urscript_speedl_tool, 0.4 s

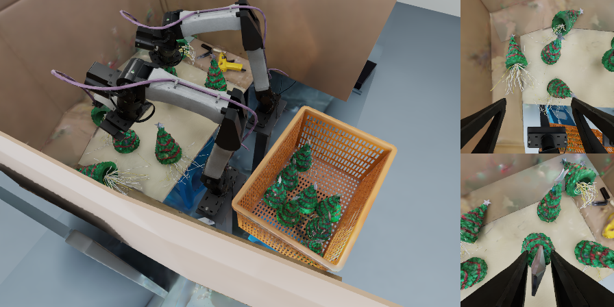R -255 749 881, -29 83 47, 84 -2 55, 30. L -308 667 524, -39 90 21, 45 -1 89, 90. Camera 968, 0 85 53, 100 0 0

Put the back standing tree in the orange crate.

speedl(in_tool([0.000, -0.001, 0.000, 0.01, 0.00, 0.00]), a=5) # right
rq_move(255) # right
speedl(in_tool([0.000, 0.000, 0.000, 0.00, 0.00, 0.00]), a=5) # left
rq_move(0) # left
